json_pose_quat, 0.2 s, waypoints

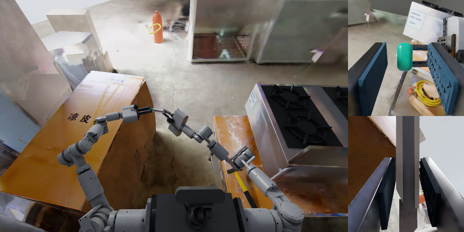R 660 142 237, 75 66 -7, 39 -35 85, 20. L 643 243 285, 32 -94 -9, -90 -33 29, 33. Camera -75 79 1106, 63 0 -78, -1 -100 0
{"right": {"position": [0.660, 0.142, 0.237], "rotation": [0.102, 0.467, 0.561, 0.676], "gripper": 0.020}, "left": {"position": [0.643, 0.243, 0.285], "rotation": [0.469, 0.657, -0.340, 0.483], "gripper": 0.033}}

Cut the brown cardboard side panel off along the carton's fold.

{"right": {"gripper": 0.000}, "left": {"position": [0.645, 0.238, 0.284], "rotation": [0.469, 0.656, -0.340, 0.484], "gripper": 0.000}}
